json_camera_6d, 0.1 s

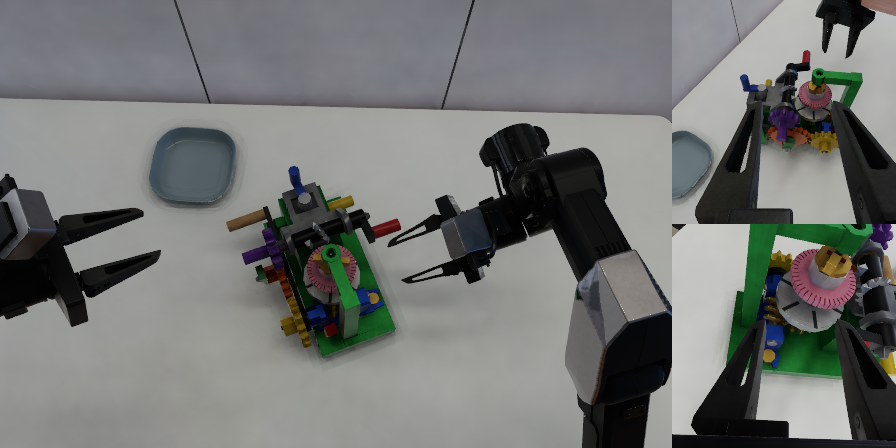R 86 44 758, -87 37 32, -35 -93 12, 44. L -190 13 584, 83 -31 46, 48 81 -32, 45. Camera 894, 0 -38 -93
{"right": {"position": [0.086, 0.044, 0.758], "rotation": [-0.340, 0.008, -0.941, -0.348, -0.930, 0.117], "gripper": 0.044}, "left": {"position": [-0.190, 0.013, 0.584], "rotation": [0.275, -0.492, -0.826, 0.481, 0.814, -0.325], "gripper": 0.045}}

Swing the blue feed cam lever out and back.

{"right": {"position": [0.099, 0.027, 0.766], "rotation": [-0.324, 0.092, -0.942, -0.326, -0.945, 0.020], "gripper": 0.046}, "left": {"position": [-0.174, 0.005, 0.615], "rotation": [0.287, -0.519, -0.805, 0.504, 0.797, -0.333], "gripper": 0.044}}
